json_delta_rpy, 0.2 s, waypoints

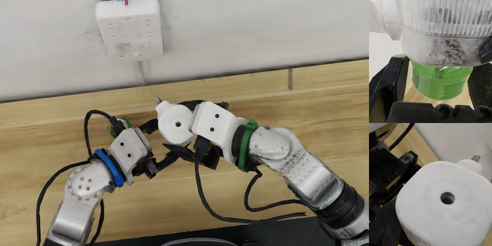R 289 12 230, 36 82 -45, 92 -40 1, 61. L 288 12 190, 49 -84 -23, -86 -50 -2, 43. Camera 105 13 1043, 23 -1 -97, -6 -100 0

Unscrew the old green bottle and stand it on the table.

{"right": {"position": {"x": -0.2, "y": 2.7, "z": 2.9}, "rotation": {"roll": 1.0, "pitch": 0.0, "yaw": 18.1}, "grip": 0.25}, "left": {"position": {"x": -2.1, "y": -1.9, "z": -6.0}, "rotation": {"roll": -1.2, "pitch": 0.3, "yaw": -18.3}, "grip": 0.00}}
